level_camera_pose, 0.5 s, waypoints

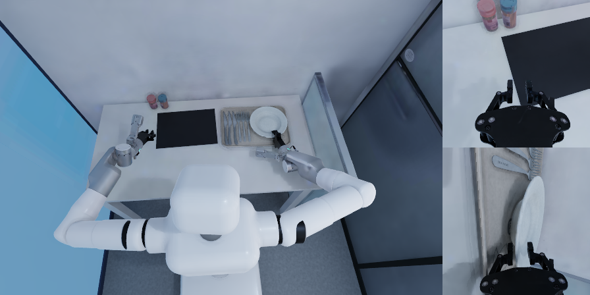R 276 1123 677, -19 43 88, -9 -90 42, 25. L -372 1035 643, 14 58 80, 98 0 -17, 20. Camera 1165, -1 88 47, 100 1 0
R569781419481543588491410542025 L407759411514558580598500483020

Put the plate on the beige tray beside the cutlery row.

R570773407481543589491409542025
